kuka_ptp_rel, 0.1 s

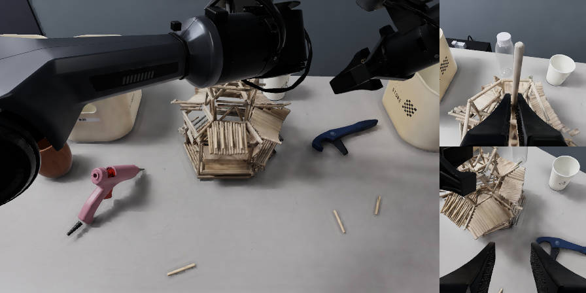R joints 7 88 -67 38 50 -57, 370 -193 222, 45 46 -77, 64 -77 -9, 40. L joints -63 124 -108 60 62 -84, 441 -27 215, 84 14 -53, 15 -99 -2, 4. Camera -18 -2 463, 71 0 -71, 2 -100 1

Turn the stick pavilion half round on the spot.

R: GRIP(40.3)
L: PTP_REL {A1 0.03, A2 0.00, A3 -0.45, A4 -0.13, A5 0.15, A6 0.36}
L: GRIP(0.0)
